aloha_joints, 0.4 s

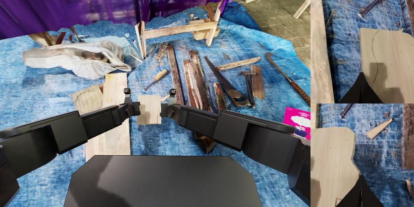R joints -33 12 78 -60 -83 -31 12, 567 -28 98, 50 28 -82, 9 -96 -27, 0. L joints 32 -23 -75 63 84 26 -9, 574 130 100, 55 -24 -80, -3 -96 27, 0. Torso joints 325. Base. Camera 217 23 769, 50 0 -87, 1 -100 0
[0.560, -0.408, -1.312, 1.106, 1.472, 0.451, -0.163, 0.00, -0.584, 0.213, 1.359, -1.040, -1.441, -0.544, 0.201, 0.00, 0.325, 0.000, 0.000, 0.000]

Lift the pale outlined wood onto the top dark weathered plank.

[0.561, -0.410, -1.310, 1.108, 1.475, 0.451, -0.167, 0.00, -0.588, 0.216, 1.358, -1.046, -1.441, -0.532, 0.203, 0.00, 0.325, 0.000, -0.012, 0.000]
